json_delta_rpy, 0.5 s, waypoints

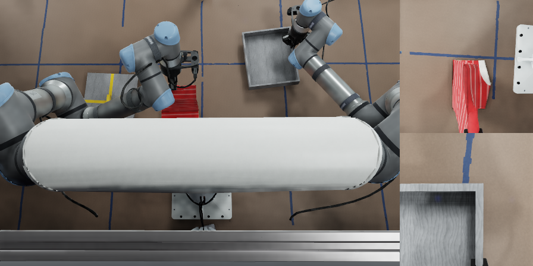R 650 -433 84, -1 -2 -100, 9 -100 2, 9. L 355 103 327, -18 0 -98, -98 -3 18, 12. Camera -155 -6 1602, 25 1 -97, -1 -100 -1

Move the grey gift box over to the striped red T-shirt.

{"right": {"position": {"x": -21.4, "y": 254.1, "z": -22.4}, "rotation": {"roll": 0.0, "pitch": -0.4, "yaw": -1.8}, "grip": 0.00}, "left": {"position": {"x": 0.0, "y": -0.1, "z": 0.0}, "grip": 0.00}}
